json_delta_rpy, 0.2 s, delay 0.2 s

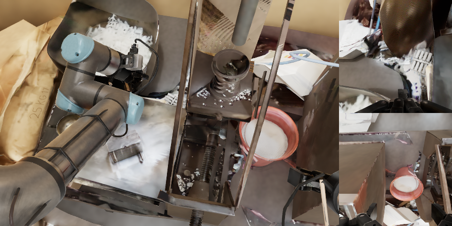R 373 -298 345, 49 -1 -87, 0 100 -2, 88. L 702 154 77, 36 -42 -84, -93 -11 -35, 0. Camera 136 -42 968, 45 9 -89, 19 -98 0

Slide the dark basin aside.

{"left": {"position": {"x": -16.0, "y": -24.0, "z": -8.2}, "rotation": {"roll": -0.8, "pitch": 5.5, "yaw": -7.1}, "grip": 0.00}}
